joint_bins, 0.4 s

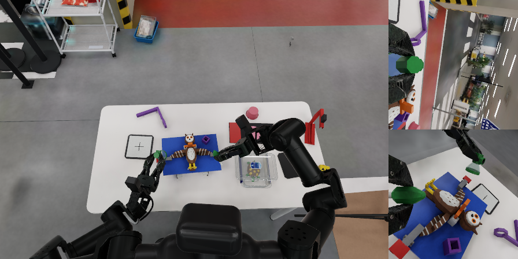R joints -47 -42 33 -101 -69 82 28, 419 -80 186, -3 75 -67, 68 -47 -56, 26. L joints 10 65 -39 -125 49 -25 31, 435 184 184, 95 -29 -12, -26 -94 24, 26. Camera 1 41 1280, 45 -2 -89, -3 -100 1

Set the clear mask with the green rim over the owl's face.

133 149 117 148 89 123 82 0 128 128 128 127 128 127 127 0
